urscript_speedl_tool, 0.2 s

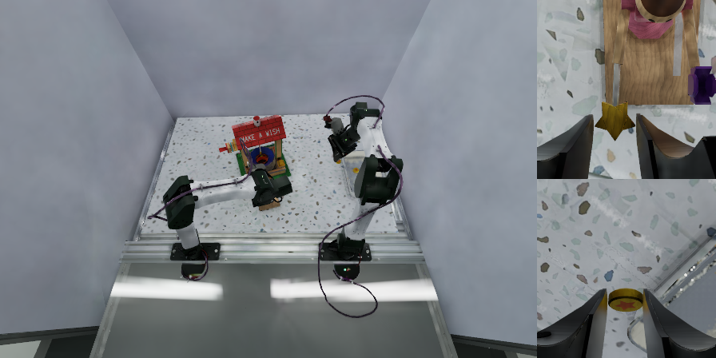R 257 781 566, -33 92 21, 78 15 61, 25. L -73 833 402, -18 82 54, 96 4 26, 29. Camera 932, -4 86 51, 100 5 0

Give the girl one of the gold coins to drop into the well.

speedl(in_tool([0.144, -0.220, 0.085, 0.63, 0.61, -0.88]), a=5) # right
rq_move(190) # right
speedl(in_tool([-0.038, -0.009, 0.019, 0.02, 0.23, 0.08]), a=5) # left
rq_move(180) # left
